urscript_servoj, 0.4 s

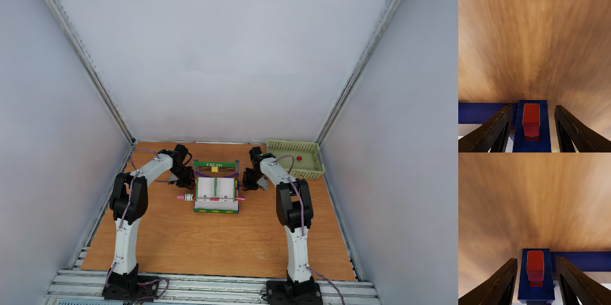R joints 15 129 103 -56 -20 108, 432 -127 40, 1 37 -93, -100 3 -1, 39. L joints -14 131 105 -59 21 -103, 433 138 35, -1 -36 -93, 100 -3 0, 43. Camera -51 -64 895, 63 2 -77, 3 -100 0
servoj([0.2678, 2.2582, 1.7953, -0.9846, -0.3521, 1.8781]) # right
rq_move(146) # right
servoj([-0.2375, 2.2915, 1.8253, -1.0226, 0.3595, -1.7957]) # left
rq_move(136) # left

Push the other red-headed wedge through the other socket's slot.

servoj([0.2197, 2.2479, 1.7843, -1.0083, -0.3539, 1.8181]) # right
rq_move(144) # right
servoj([-0.1878, 2.2642, 1.7976, -1.0403, 0.3671, -1.7426]) # left
rq_move(135) # left
